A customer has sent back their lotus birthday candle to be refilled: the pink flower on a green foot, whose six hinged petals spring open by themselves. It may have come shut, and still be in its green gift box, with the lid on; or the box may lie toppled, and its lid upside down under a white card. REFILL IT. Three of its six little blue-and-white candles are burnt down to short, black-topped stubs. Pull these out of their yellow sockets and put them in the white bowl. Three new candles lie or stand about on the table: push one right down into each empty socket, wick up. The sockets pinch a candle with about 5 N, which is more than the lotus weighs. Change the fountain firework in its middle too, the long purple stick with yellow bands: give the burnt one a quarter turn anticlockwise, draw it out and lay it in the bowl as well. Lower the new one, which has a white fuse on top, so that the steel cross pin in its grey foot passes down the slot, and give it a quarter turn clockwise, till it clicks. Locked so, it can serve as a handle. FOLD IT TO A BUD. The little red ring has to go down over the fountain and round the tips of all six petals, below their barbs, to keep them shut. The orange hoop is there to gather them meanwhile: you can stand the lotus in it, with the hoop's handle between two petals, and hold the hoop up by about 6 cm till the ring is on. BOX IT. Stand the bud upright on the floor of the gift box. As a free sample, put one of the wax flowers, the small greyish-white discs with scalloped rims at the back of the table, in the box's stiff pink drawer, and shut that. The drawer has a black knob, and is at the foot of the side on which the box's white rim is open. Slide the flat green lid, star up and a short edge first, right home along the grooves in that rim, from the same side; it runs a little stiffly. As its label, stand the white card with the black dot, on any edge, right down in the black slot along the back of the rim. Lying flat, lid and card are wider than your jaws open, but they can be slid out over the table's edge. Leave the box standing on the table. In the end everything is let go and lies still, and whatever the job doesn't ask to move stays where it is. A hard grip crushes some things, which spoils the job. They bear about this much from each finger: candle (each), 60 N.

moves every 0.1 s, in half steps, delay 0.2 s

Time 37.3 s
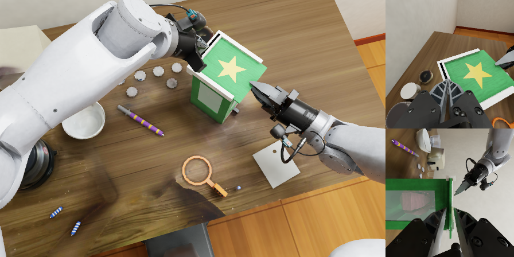C574 R540668328421501561499400500009e614599258 L515665349558574536552501414000e429606266

L502510494
L502510494
L502510494
L500510494
L502510494
L502510494
L502510494
L502510494
L502510494
L502510494
R523500486 L500512494
R544500469 L500512494
R558500458 L502512494
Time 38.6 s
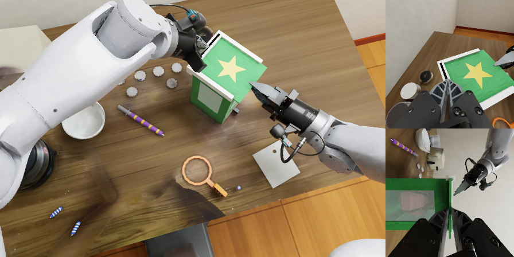C574 R540668328421500561500400500004e614598257 L515665349558574536552501414000e429606266

R560500459 L500512494
R554500464 L500512494
R546500471 L500512494
R538500478 L500512494
